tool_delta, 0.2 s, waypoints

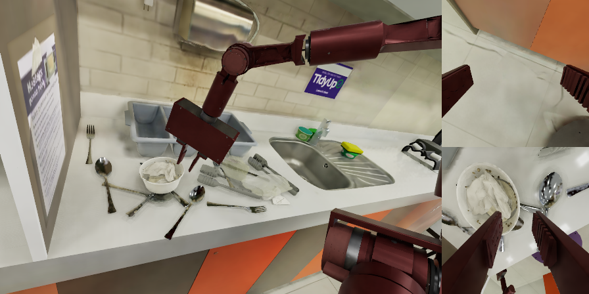R 13 359 462, -12 99 12, 93 16 -33, 30. L -492 928 -121, -38 85 37, 70 0 71, 92. Base. Head -49 40. Camera 491, 16 51 84, 95 -30 0

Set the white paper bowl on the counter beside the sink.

R499500502500499501498 L500500500 B500500500 E501500
